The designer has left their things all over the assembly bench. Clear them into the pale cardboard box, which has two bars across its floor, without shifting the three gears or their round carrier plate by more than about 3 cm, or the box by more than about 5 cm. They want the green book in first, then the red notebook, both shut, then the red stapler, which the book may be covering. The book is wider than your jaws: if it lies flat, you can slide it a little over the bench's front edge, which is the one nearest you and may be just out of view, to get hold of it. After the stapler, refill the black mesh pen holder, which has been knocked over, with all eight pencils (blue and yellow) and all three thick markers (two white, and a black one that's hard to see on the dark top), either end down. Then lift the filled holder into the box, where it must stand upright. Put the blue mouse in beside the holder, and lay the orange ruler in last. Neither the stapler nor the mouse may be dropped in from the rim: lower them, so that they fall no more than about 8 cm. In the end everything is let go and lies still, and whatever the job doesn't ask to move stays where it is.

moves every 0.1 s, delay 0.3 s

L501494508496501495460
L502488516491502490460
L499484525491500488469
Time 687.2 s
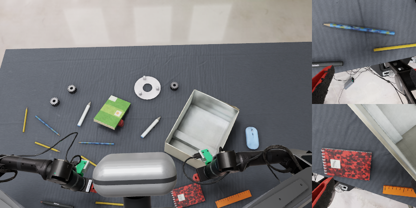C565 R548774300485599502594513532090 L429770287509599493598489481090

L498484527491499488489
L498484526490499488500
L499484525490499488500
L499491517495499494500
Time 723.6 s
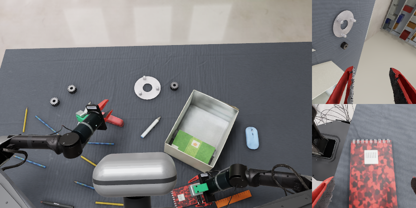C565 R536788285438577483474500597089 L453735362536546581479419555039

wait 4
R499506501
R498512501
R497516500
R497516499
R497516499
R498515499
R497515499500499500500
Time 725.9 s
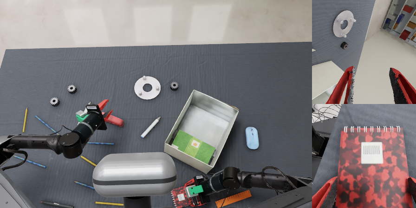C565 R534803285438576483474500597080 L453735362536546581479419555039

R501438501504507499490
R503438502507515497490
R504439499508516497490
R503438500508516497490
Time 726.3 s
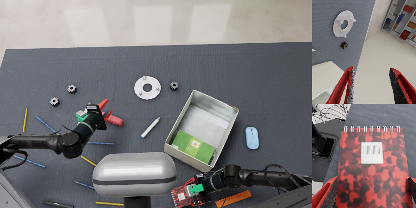C565 R533793286438577484475499597080 L453735362536546581479419555039

R503439500508516496490
R502438500509516496490
R501462500507509498490
R500485499505501499490
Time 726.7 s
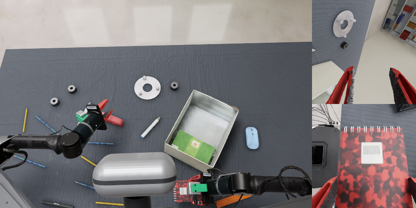C565 R534769286441580506499492600080 L453735362536546581479419555039

R502499499
hold
hold
hold
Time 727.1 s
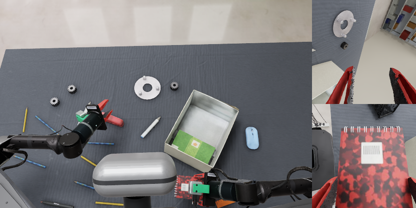C565 R534757287444581518509484598080 L453735362536546581479419555039

hold
hold
R501502506
R504506524500501499490
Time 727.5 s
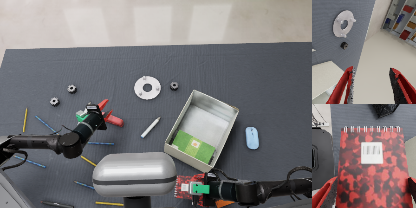C565 R534757287444581518509484598080 L453735362536546581479419555039

R509511549501503499490
R511510571502505499490
R513505583502507500490
R511497588504507501490
R511490583504507503490
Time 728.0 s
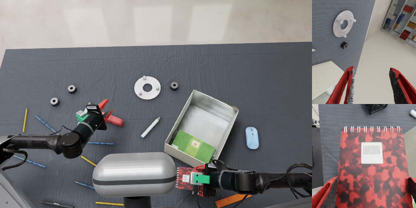C565 R537760299446582520511484598080 L453735362536546581479419555039

R508487568504505504490
R505489544503504503490
R501494519
R498498505
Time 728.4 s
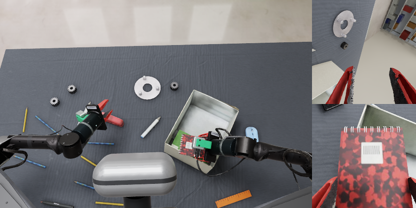C565 R541758330447580528520480596080 L453735362536546581479419555039

R499499502
R499500502
hold
hold
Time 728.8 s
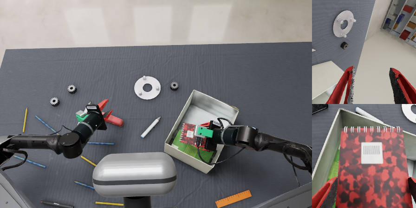C565 R542756337446579531523479595080 L453735362536546581479419555039

hold
hold
hold
hold
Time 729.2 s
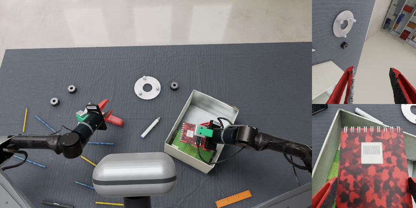C565 R542756338446578531523479595080 L453735362536546581479419555039

R499506500
R498512500
R498513500
R498513500
R498514500
R499511500
R499511500
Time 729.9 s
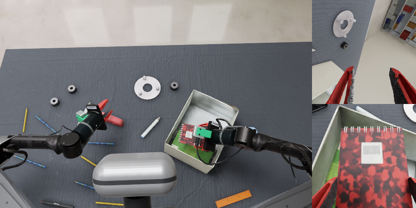C565 R541760338446578531523478595080 L453735362536546581479419555039

R498512501
R498516500
R497516499
R498516500
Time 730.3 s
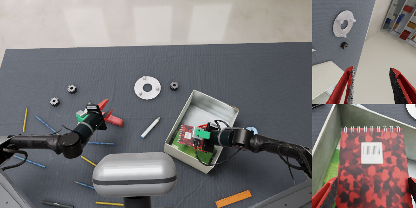C565 R540764338446578531523478595080 L453735362536546581479419555039

R498516500
R498516500
R498515499
R498515500
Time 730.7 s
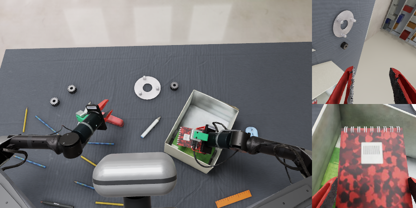C565 R540770338446578531523478595080 L453735362536546581479419555039

R498516500
R498516500
R497516500
R497516500
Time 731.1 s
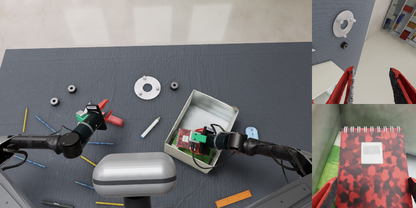C565 R539776339446578531523478595080 L453735362536546581479419555039

R497516500
R498516500
R498515500
R498511500
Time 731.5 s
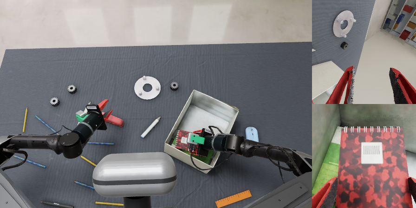C565 R538782339446578531523478595080 L453735362536546581479419555039

R498508500
R499504500500499500514
R500501499500499500511
R500500500500500500509
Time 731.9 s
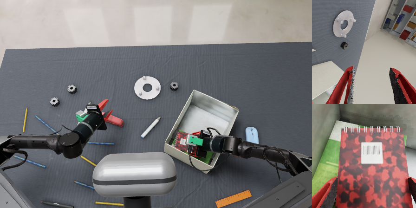C565 R537787339446578531523479595080 L453735362536546581479419555039

hold
R501476500
R500451499
R502435502
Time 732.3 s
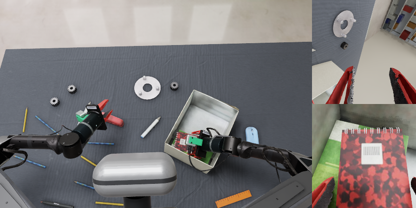C565 R537788339446578530522478595089 L453735362536546581479419555039

R504436502
R493452506500502501469
R480467510500502503469
R472477511499502504481
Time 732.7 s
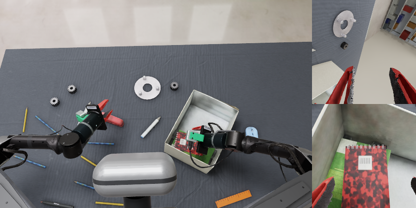C565 R536770338445578529522480595089 L453735362536546581479419555039

R468477511499501505500
R481486506
R493495503
hold
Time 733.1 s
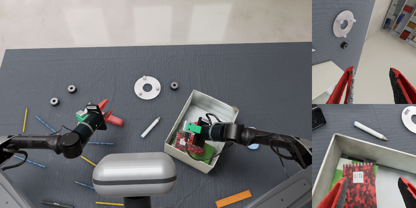C565 R529757342442576530527482595059 L453735362536546581479419555039

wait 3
L499501500500501501500
L498502502501502502500
L496505504502502504500
L494508507503503506500
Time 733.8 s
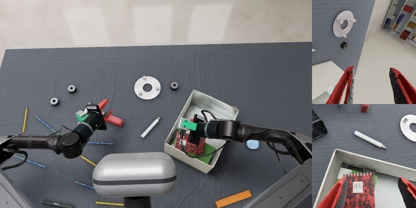C565 R525754343441575530526482595059 L453735362536546581480419555039

L493511508503504508500
L490514509504504510500
L488516511505505512500
L486519511505505513500
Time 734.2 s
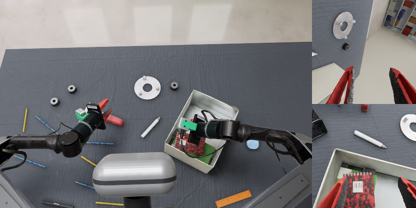C565 R525754343441575530526483595059 L452736363537546581488416553039

L484521512505506514500
L483523512506507516500
L480525512507507518500
L479528511507508519500
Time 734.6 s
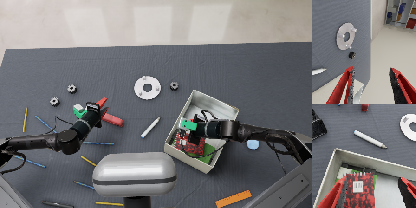C565 R525754343441575530526483595059 L448742367536546581508412546039

L477530510506509519500
L475531510506509520500
L473531509507509521500
L472532507507509521500
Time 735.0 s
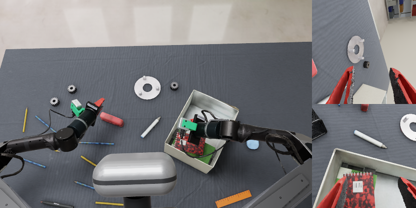C565 R525754343441575530527483595059 L442750371535547581537414534039

L472534505506510522500
L470534504506510522500
L470533502506510522500
L470534500506510522500
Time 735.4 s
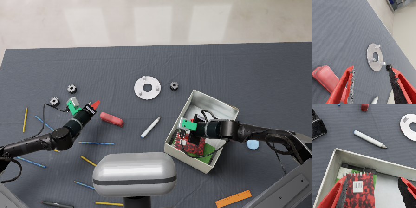C565 R525754343441575530527483595059 L433760375532549581566427517039

L470533499505511521500
L471532497504511520500
L470530497504509520500
L472528495504509519500
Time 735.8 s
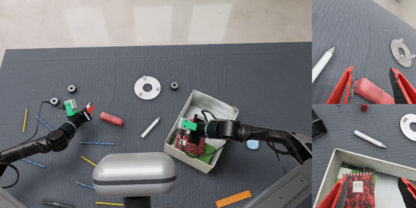C565 R525754343441575530527483595059 L423772376530551581587451498039

L476526494503509517500
L477524494503509515500
L479521494502508513500
L481519494502506511500
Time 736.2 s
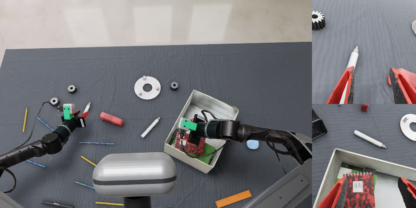C565 R525754343441575530527483595059 L413782374528554579596477482039

L484515495501504509500
L489512496501503507500
L493507497500502504500
L496505498
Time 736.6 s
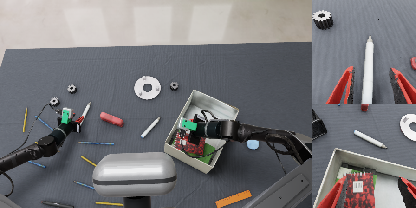C565 R525754343441575530527483595059 L407788373527556579596495471039

L497503499
L497502499
L498502499
L498502499
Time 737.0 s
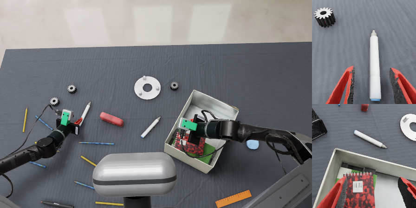C565 R525754343441575530527483595059 L405790372526557578595500469039

L498502499
hold
R498501503
R491504512499501501500
R479509523499501502500
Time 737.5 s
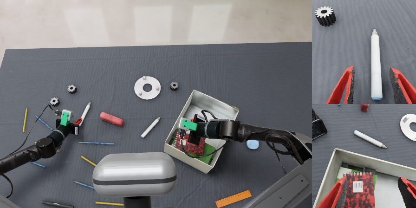C565 R525754343441575530527483595059 L404791372526557578595500469039

R465515532499500503500
R452520538499499505500
R440524542498500506500
R430527541498500506500
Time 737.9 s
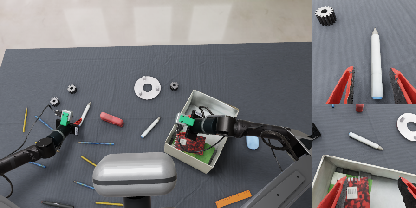C565 R522757350441575531529484594059 L404791372526557578595500469039

R420529536498499506500
R413530528498499506500
R409530520497499507500
R408527512497499507500
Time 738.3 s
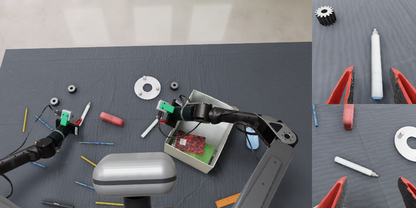C565 R501766366437572531533489594059 L404791372526557578595500469039

R413524504498499506500
R421519498498499505500
R432515494498499505500
R447510493499499504500
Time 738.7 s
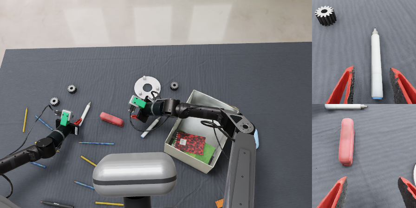C565 R470778375433568529536495593059 L404791372526557578595500469039

R466505493
R484501496
R495499499
hold
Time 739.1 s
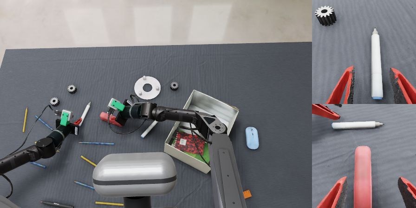C565 R448783373429565528536499593059 L404791372526557578595500469039

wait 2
R499506500
R498512499
R499517498
R497514496
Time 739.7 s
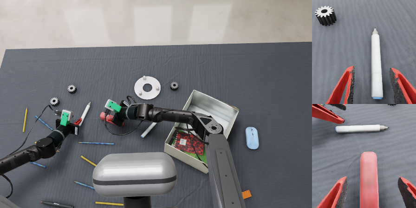C565 R445784373429565527536500593059 L404791372526557578595500469039

R497513497
R497514498
R497515498
R498516498
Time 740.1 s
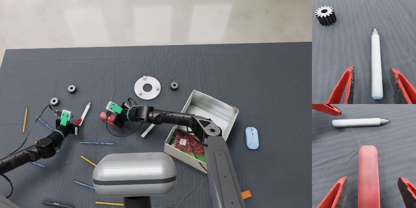C565 R446789373429565528536500593059 L404791372526557578595500469039

R497515498
R498516498
R497515498
R497514498
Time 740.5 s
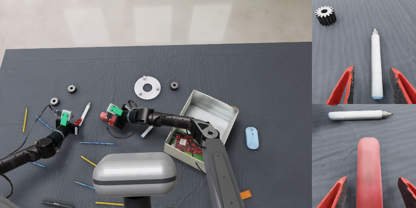C565 R446795373429565528536499593059 L404791372526557578595500469039

R497509497
R497506497
R497502498500500501460
R498501498500500501460
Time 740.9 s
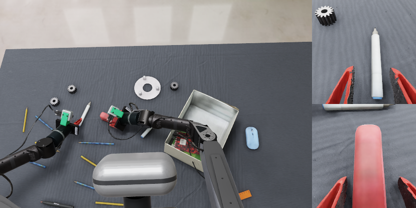C565 R446800373429565528536499593059 L404791372526557578595500469039

R498500498500500500460
R498500499500500500471
R498500499500499500471
R498500498500499500471
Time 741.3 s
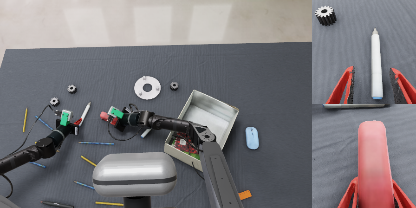C565 R446801373429564528536499593030 L404791372526557578595500469039

R498500499
hold
hold
hold
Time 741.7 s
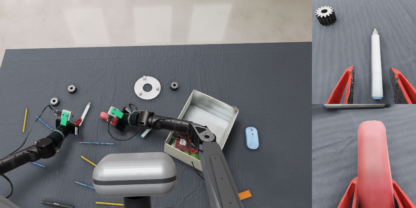C565 R445801373429564528536499593030 L404791372526557578595500469039

R500476500
R500452500
R518443496504497500490
R539450493506495498490
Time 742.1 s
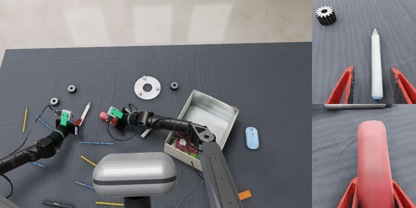C565 R445801372429565527536500593030 L404791372526557578595500469039

R556463489504496496490
R559466489504497496490
R554461488505496497490
R553461487504496497490
